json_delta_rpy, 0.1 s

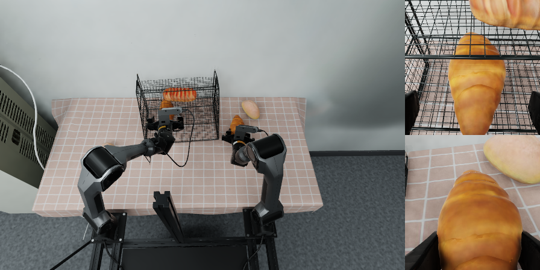R 397 -243 41, 85 -12 -51, -14 -99 -1, 63. L 419 82 132, 85 6 -52, 6 -100 -1, 99. Camera -172 -42 1003, 50 -3 -87, -3 -100 2

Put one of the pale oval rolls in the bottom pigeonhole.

{"right": {"position": {"x": -6.1, "y": 5.9, "z": 10.5}, "rotation": {"roll": -0.2, "pitch": -0.6, "yaw": 0.6}, "grip": 0.22}, "left": {"position": {"x": -11.6, "y": 9.8, "z": -0.2}, "rotation": {"roll": 0.0, "pitch": -0.1, "yaw": 1.5}, "grip": 1.00}}
